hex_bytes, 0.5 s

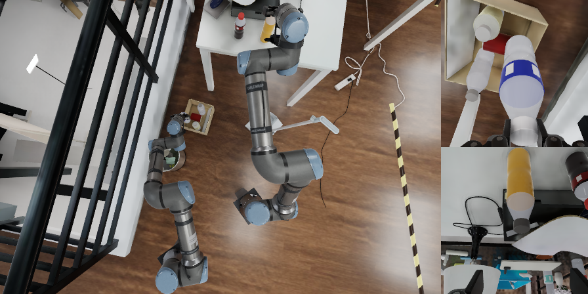R 248 789 658, 5 65 76, -100 0 7, 88. L -279 1459 383, 0 87 50, -100 0 -1, 29. Camera 1837, 0 99 10, 100 0 0

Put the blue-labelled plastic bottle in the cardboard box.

8008008008008008000008857FB9227FD85E817FE9
